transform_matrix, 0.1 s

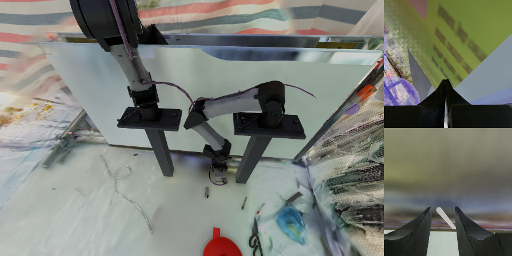R 103 -70 12, 22 4 -97, -15 99 0, 28. L 274 194 617, 62 -29 -73, 79 19 59, 0. Camera -399 -2 892, 64 10 -76, 11 -99 -4
right matrix: -0.964 -0.146 0.223 0.103 -0.141 0.989 0.037 -0.070 -0.226 0.004 -0.974 0.012; gripper: 0.028
left matrix: 0.032 0.786 0.618 0.274 0.939 0.188 -0.287 0.194 -0.341 0.590 -0.732 0.617; gripper: 0.000

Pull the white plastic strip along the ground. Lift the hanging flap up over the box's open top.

right matrix: -0.962 -0.147 0.230 0.104 -0.143 0.989 0.035 -0.069 -0.232 0.001 -0.973 0.013
left matrix: 0.039 0.784 0.619 0.273 0.936 0.188 -0.298 0.192 -0.350 0.591 -0.726 0.619
